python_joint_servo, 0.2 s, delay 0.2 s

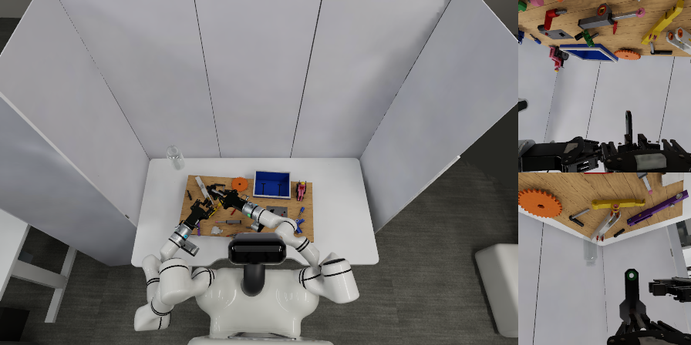R joints 18 126 -120 -100 -146 -31 344, 382 149 343, 54 81 -23, -83 56 3, 12. L joints 20 -110 92 83 46 54 -254, 362 206 297, 83 -56 -3, 54 81 -23, 15. Camera -162 13 1510, 48 -2 -87, -1 -100 2
right.servo_j([0.316, 2.205, -2.087, -1.744, -2.549, -0.542, 6.003])
right.gripper.move(0.012)
left.servo_j([0.356, -1.915, 1.604, 1.443, 0.795, 0.945, -4.428])
left.gripper.move(0.015)

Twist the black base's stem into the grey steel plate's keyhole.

right.servo_j([0.460, 2.143, -1.955, -1.892, -2.569, -0.842, 6.080])
right.gripper.move(0.000)
left.servo_j([0.353, -1.916, 1.604, 1.440, 0.794, 0.945, -4.427])
left.gripper.move(0.014)
